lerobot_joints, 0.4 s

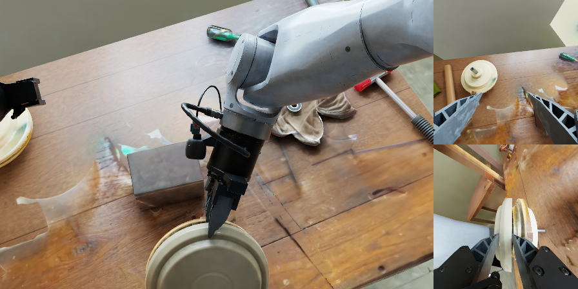R joints 25 -69 -65 -90 106 20 68, 282 -29 161, -58 60 -56, 63 -10 -77, 22. L joints 6 -38 -13 -96 -135 51 58, 551 184 246, 52 -11 -84, -17 -98 3, 83. Camera 103 40 791, 43 -19 -88, -40 -91 0
{"right_j1.pos": 24.6, "right_j2.pos": -68.5, "right_j3.pos": -65.2, "right_j4.pos": -89.8, "right_j5.pos": 106.5, "right_j6.pos": 19.8, "right_j7.pos": 68.2, "right_grip.pos": 27, "left_j1.pos": 6.0, "left_j2.pos": -37.6, "left_j3.pos": -12.9, "left_j4.pos": -95.8, "left_j5.pos": -134.9, "left_j6.pos": 50.8, "left_j7.pos": 58.1, "left_grip.pos": 100}

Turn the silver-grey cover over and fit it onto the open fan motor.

{"right_j1.pos": 24.7, "right_j2.pos": -68.5, "right_j3.pos": -65.1, "right_j4.pos": -89.5, "right_j5.pos": 106.3, "right_j6.pos": 19.7, "right_j7.pos": 67.7, "right_grip.pos": 0, "left_j1.pos": 6.0, "left_j2.pos": -37.6, "left_j3.pos": -12.9, "left_j4.pos": -95.8, "left_j5.pos": -134.9, "left_j6.pos": 50.8, "left_j7.pos": 58.1, "left_grip.pos": 100}
